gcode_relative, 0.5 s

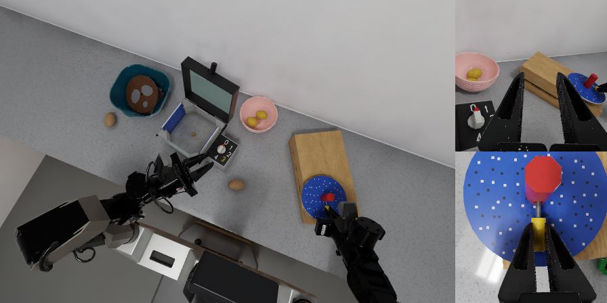R 321 -264 144, 59 23 -78, 37 -93 0, 13. L 300 139 289, 79 -61 5, -58 -73 35, 31. Camera 204 38 907, 22 9 -97, 38 -92 0

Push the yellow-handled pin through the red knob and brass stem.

T1 G91 G1 X13.4 Y4.9 Z0.3 A0.0 B0.0 C0.0 S5.7
T2 G91 G1 X0.0 Y0.0 Z0.0 A0.0 B0.0 C0.0 S31.6
